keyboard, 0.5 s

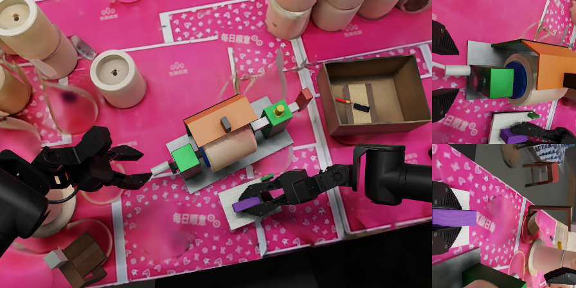R 80 939 77, -80 55 -25, -35 -8 94, 24. L -181 853 160, 55 82 19, 45 -9 -89, 50. Camera 1021, 0 97 25, 100 0 0

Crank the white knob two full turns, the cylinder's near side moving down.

R> f13 s1 k2 l1 x24
